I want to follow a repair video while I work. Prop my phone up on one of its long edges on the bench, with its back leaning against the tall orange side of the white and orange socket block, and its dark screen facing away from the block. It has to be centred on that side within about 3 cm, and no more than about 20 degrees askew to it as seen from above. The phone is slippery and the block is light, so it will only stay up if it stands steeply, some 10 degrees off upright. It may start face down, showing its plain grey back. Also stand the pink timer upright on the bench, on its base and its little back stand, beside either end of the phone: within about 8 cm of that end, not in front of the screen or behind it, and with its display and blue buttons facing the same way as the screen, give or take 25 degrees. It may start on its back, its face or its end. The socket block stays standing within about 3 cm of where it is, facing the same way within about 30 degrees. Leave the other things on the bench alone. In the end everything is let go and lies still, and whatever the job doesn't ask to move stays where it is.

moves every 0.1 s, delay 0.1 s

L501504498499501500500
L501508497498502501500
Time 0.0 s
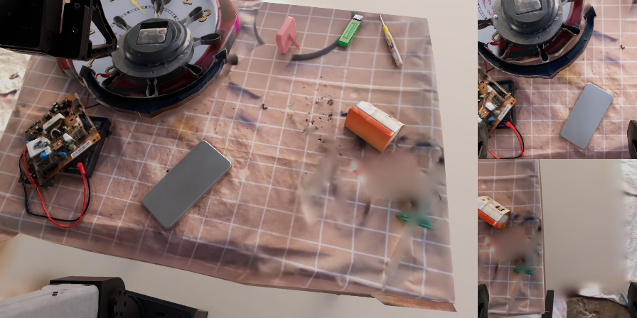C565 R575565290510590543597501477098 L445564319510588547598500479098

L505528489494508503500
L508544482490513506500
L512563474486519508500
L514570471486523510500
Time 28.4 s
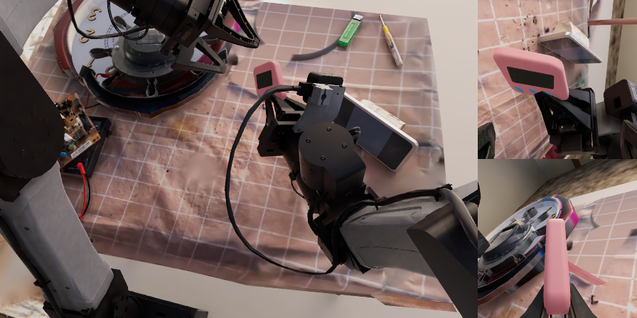C565 R498608329466515593583551522012 L488592334574566484563425480088

R499467494510497507490 L505503506
R501473495508498506490 L505503506
R502476495507499505490 L505503506
R503478495507500505490 L505503506
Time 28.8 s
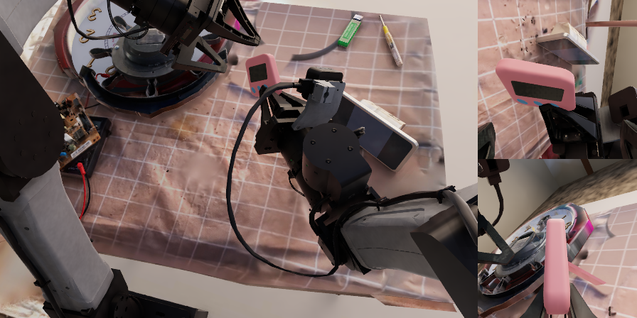C565 R496604329463509592580553527012 L488592335574565484563424482088

R503479496507500505490 L504504506
R503479496506500505490 L504504506
R503480496506500504490 L504503506
R503481496505500504490 L504503506
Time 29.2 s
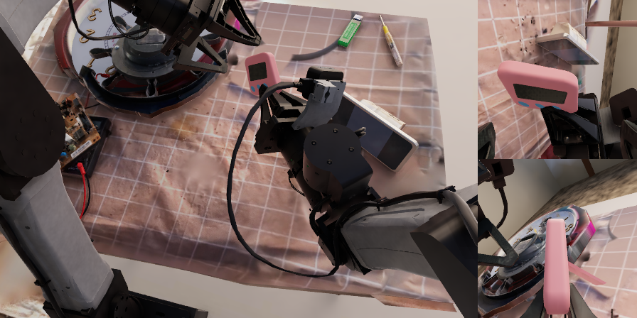C565 R496603329463508592580554528012 L488592335574565484563424482088

R503481496505500504490 L503502506
R503481496505500504490 L503503505
R503481496505500504490 L503503505
R504481496506500504490 L503503505
R503483496505500504490 L503503505
R503486497505500503490 L503503505
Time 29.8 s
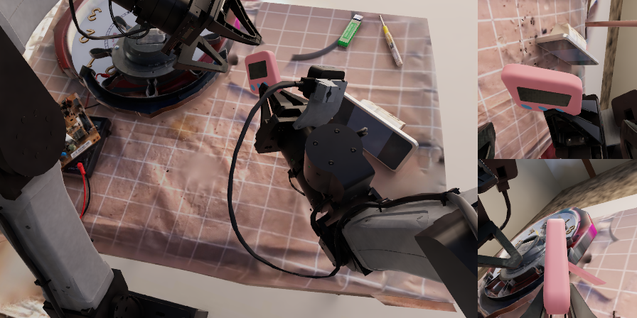C565 R496602328462507592579554528012 L488592335574565484563424482088

R503487497504500503490 L503503505
R502487497504500503490 L503503505
R503487497504500502490 L503503505
R503487497504500502490 L502501503
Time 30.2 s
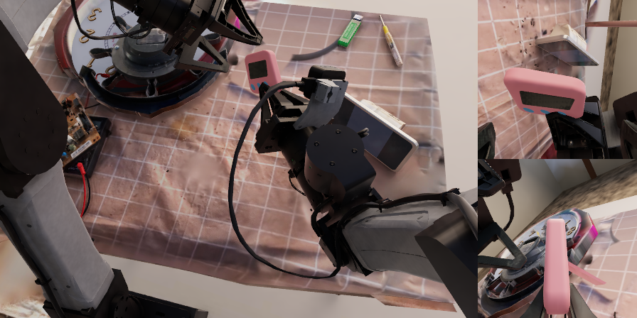C565 R496601328462506592579554529012 L489592335574565484562424482088

R503487497504500502490 L501500502
R503487497504500503490
R503487497504501503490
R502488498504501502490
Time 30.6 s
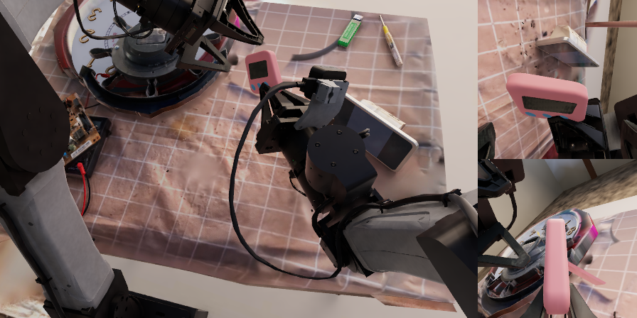C565 R497601328462506592579554529012 L489593336575565484562424482088

R501489499503500502490
R501490499503500502490
R502490499503501502490
R501490499503500502490
R501491499503500502490
R501491499503501502490
R501491499503501502490
R502491499502500502490
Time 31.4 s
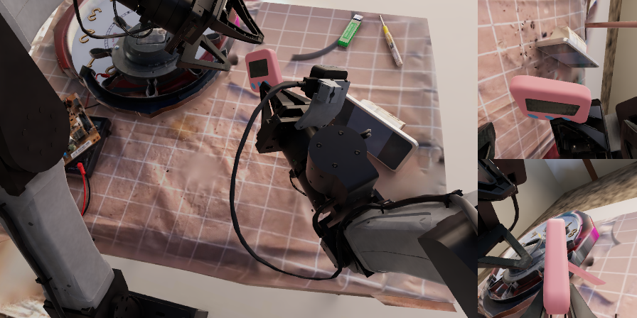C565 R497600328462505592578554530012 L489592336575565484562424482088

R501491499
R501492499
R501492499
R501493499
R501493499
R501493499
R501493499
R501493499
R501494499
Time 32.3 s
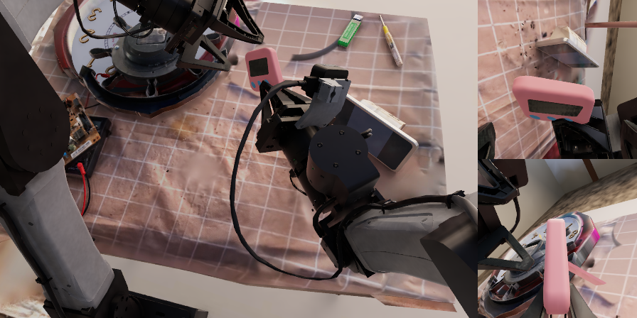C565 R497600328462504592578555530012 L489592336575565484562424482088

R501495499
R501498499
hold
hold
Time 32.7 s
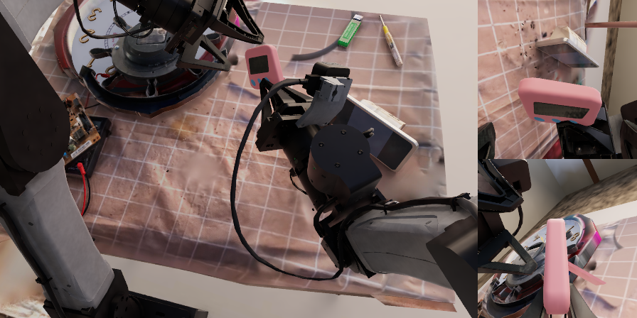C565 R497599328462503592578555530012 L489592336575565484562424482088

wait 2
L502501499
L504503499
L513509497499500499500
L520515495
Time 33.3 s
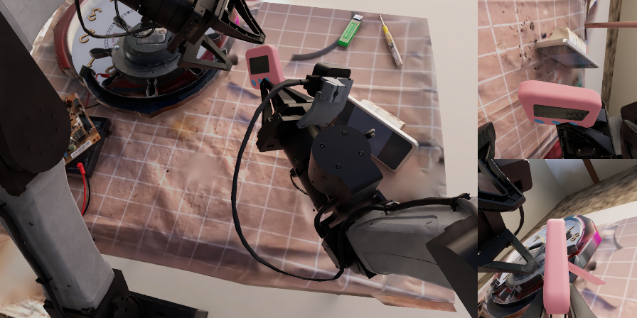C565 R497598328462502592578555530012 L490593336575565484562424481088

L523519493497500498500
L523518494498499498500
L515511498
L508506500
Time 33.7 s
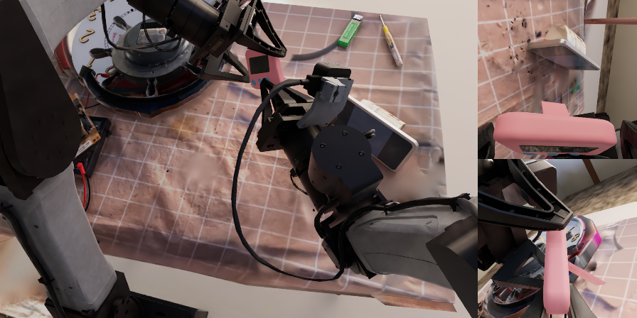C565 R497598327462502592578555531012 L497599334575563481561423483088

L502500502501498499460
L500498500501499499460
L499498498500500499460
L498500499501499500460
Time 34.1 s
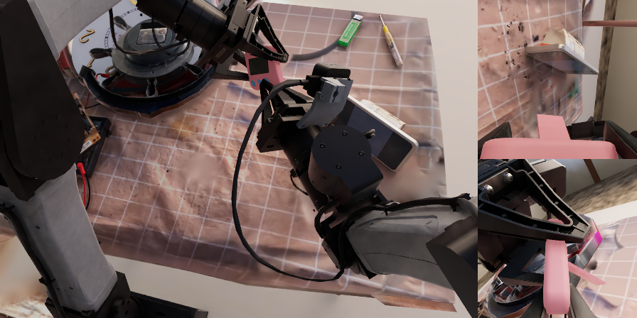C565 R497598327461503592577555531012 L499599334576562482560422484065

L498499499501499500460
L498500499501499500460
L497500498
L497500498
L497500498
L497499498
R500501500500501500525 L498498498
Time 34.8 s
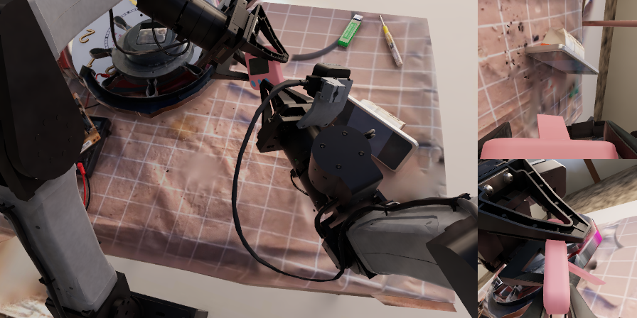C565 R497599327461503592578555531012 L499600334576562481560422484065

R500502500500501500525 L498495499501500499490
R500502500500501499520 L498495499
R500505500 L498495498
R505508490497501498500 L498495498
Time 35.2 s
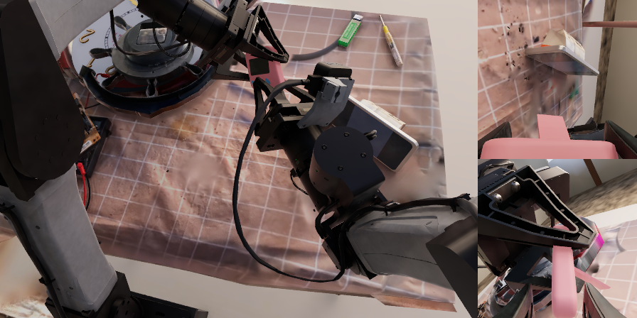C565 R497597327462501592577555532036 L499600334576562482560421484065

R509508480497501498500 L498495498
R517508468497501498500 L499495498
R522505462498502499500 L499496499
R534504460499505499500 L504506504509500504490
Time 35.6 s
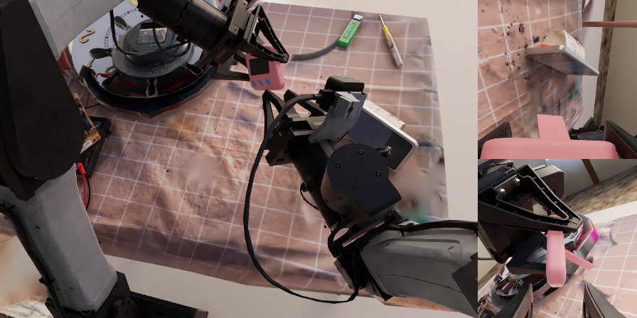C565 R501598320462502593578555530036 L499600334576562482560421484065

R545504461499508499500 L510515510515501508490
R539504498499510499500 L520535521529501517490
R529505535499512499500 L528546532542502523490
R512508546498509499500 L527547540548501525490
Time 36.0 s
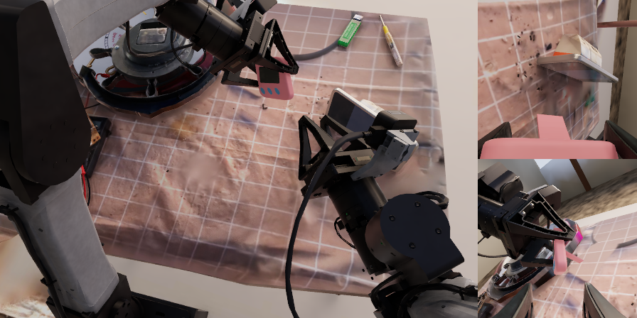C565 R513596311469500595579556526036 L504609335570570487565429473065

R502511537496505498500 L524540549549499523490
R499512517496502498500 L512520549540496516490
R500515509495501498500 L504507543531495510490
R500519506494501497500 L497501532520495506490
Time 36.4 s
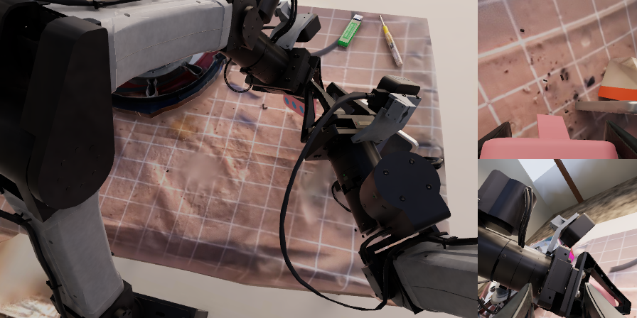C565 R515594321474497597580556523036 L514623339555583511574457448065

R500518505494501497500 L494500523513496505490
R499516504494501497500 L494499516508497503490
R499516504495501498500 L494500512506498503490
R499516504495501497500 L495499511506498502490
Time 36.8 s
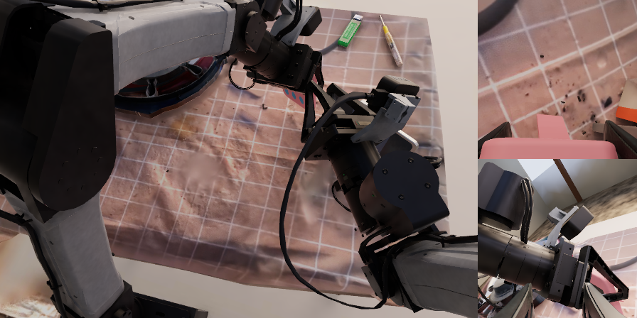C565 R515595321475498597580556522036 L514623343553583520576464446065

R499516504495501498500 L495499510506498502490
R499515504495501498500 L495500510505498502490
R499515504495501498500 L495500509505498502490
R499515504495501498500 L495500508505498502490
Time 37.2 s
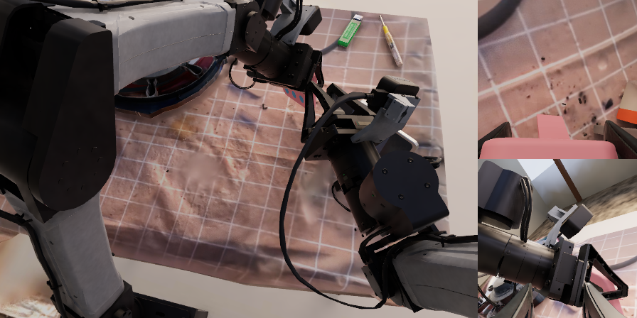C565 R515595321475498597580556522036 L514623344553582521576465446065

R499515504495501498500 L495500508505498502490
R499515504495501498500 L494500508504498502490
R500514504495500498500 L494500509504498502490
R500510503496500498500 L495499508504498502490
R500506501 L495499508504499502490
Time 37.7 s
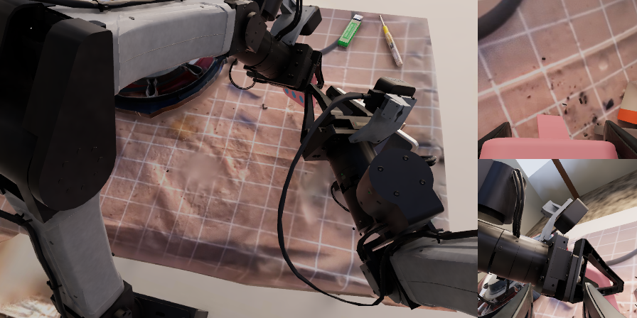C565 R515598322475501597581555520036 L514623344553582521576465446065

R499504501 L495500508504499502490
R499503501 L495500508504498502490
R499502501 L496499508504499502490
R500502500 L496499508504499502490
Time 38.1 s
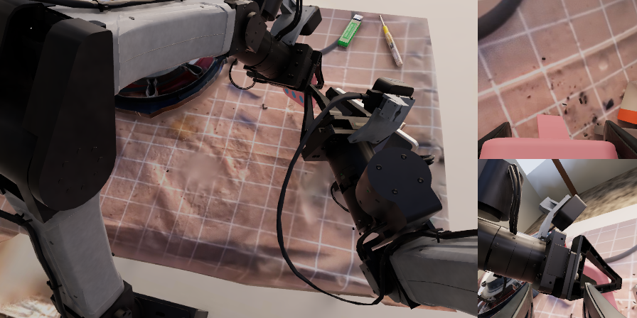C565 R515598322475502597581555519036 L514623344553582521576465446065

R500503500 L495499508504498502490
R500502500 L495499508504498502490
R500503500 L495499508504499502490
R500502500 L495499508504498502490
R500502500 L495499508504499502490
R500502500 L495500508504499502490
R500502500 L495499508504499502490
R500502500 L496499507504499502490
L496499507504499502490
L496499508504499502490
L495500508504498502490
L495500508504499502490
